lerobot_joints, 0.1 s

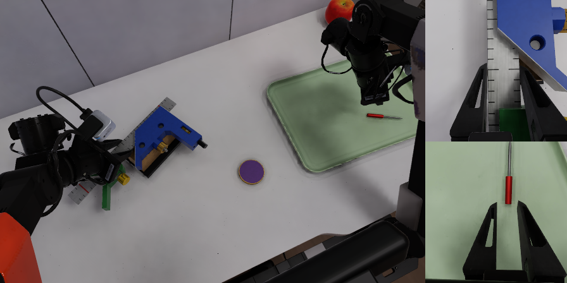R joints -2 123 -103 85 -28 122, 291 -422 78, -28 -47 -83, -86 51 0, 19. L joints -11 112 -74 16 -35 42, 408 162 81, 34 -64 -69, -88 -47 0, 30. Camera 91 90 687, 38 -17 -91, -40 -92 0
{"right_j1.pos": -2.4, "right_j2.pos": 123.0, "right_j3.pos": -102.5, "right_j4.pos": 85.2, "right_j5.pos": -28.0, "right_j6.pos": 122.5, "right_grip.pos": 20, "left_j1.pos": -10.7, "left_j2.pos": 111.5, "left_j3.pos": -73.8, "left_j4.pos": 16.3, "left_j5.pos": -34.7, "left_j6.pos": 42.0, "left_grip.pos": 32}

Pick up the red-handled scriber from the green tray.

{"right_j1.pos": -0.7, "right_j2.pos": 123.7, "right_j3.pos": -99.2, "right_j4.pos": 84.0, "right_j5.pos": -30.3, "right_j6.pos": 124.2, "right_grip.pos": 21, "left_j1.pos": -10.7, "left_j2.pos": 111.5, "left_j3.pos": -73.8, "left_j4.pos": 16.3, "left_j5.pos": -34.7, "left_j6.pos": 42.0, "left_grip.pos": 0}
